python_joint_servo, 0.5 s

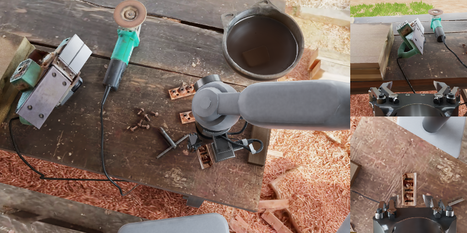R joints -117 -56 75 117 -3 27 -52, 362 -115 41, 1 0 -100, -17 99 0, 53. L joints 137 -50 -110 -123 -55 31 47, 299 451 154, 75 -29 -59, -37 -93 -2, 88. Camera 130 -6 885, 37 -4 -93, -12 -99 0
right.servo_j([-2.035, -0.985, 1.316, 2.034, -0.047, 0.477, -0.908])
right.gripper.move(0.053)
left.servo_j([2.393, -0.878, -1.917, -2.145, -0.952, 0.537, 0.820])
left.gripper.move(0.088)

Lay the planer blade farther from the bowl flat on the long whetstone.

right.servo_j([-2.105, -0.996, 1.297, 2.034, -0.113, 0.429, -0.875])
right.gripper.move(0.052)
